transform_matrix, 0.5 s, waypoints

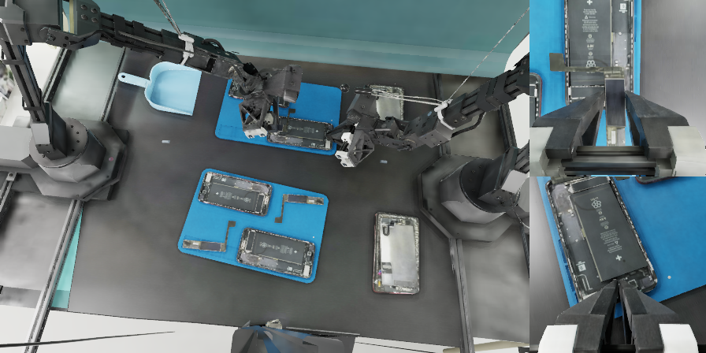R 133 -143 21, 30 70 -65, 92 -39 0, 0. L 125 2 57, -4 -46 -89, -100 4 2, 18. Camera -320 -8 778, 39 2 -92, 10 -99 2
right matrix: 0.256 0.919 0.299 0.133 0.599 -0.393 0.697 -0.143 0.758 0.000 -0.652 0.021; gripper: 0.000
left matrix: -0.031 -0.999 -0.038 0.125 -0.889 0.045 -0.456 0.002 0.457 0.019 -0.889 0.057; gripper: 0.018

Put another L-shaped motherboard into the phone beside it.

right matrix: 0.262 0.922 0.283 0.132 0.620 -0.386 0.683 -0.146 0.740 -0.004 -0.673 0.018
left matrix: -0.023 -0.998 -0.063 0.120 -0.875 0.051 -0.482 -0.082 0.484 0.044 -0.874 0.056; gripper: 0.005
